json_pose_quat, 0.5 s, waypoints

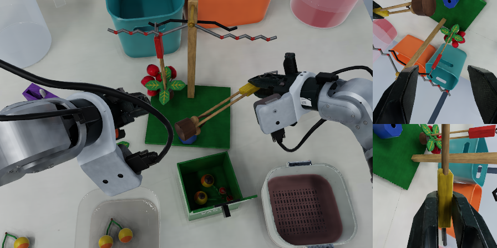R 386 -178 207, 58 58 -58, 52 28 80, 12. L 299 25 301, 53 -36 -77, -9 88 -47, 50. Camera 80 -32 682, 45 -4 -89, -9 -100 0
{"right": {"position": [0.386, -0.178, 0.207], "rotation": [0.139, 0.409, 0.788, 0.439], "gripper": 0.012}, "left": {"position": [0.299, 0.025, 0.301], "rotation": [0.255, -0.110, 0.935, -0.222], "gripper": 0.050}}

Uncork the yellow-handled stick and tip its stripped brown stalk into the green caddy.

{"right": {"position": [0.377, -0.165, 0.207], "rotation": [-0.022, 0.463, 0.699, 0.545], "gripper": 0.000}, "left": {"position": [0.277, 0.009, 0.315], "rotation": [0.171, -0.142, 0.943, -0.248], "gripper": 0.056}}
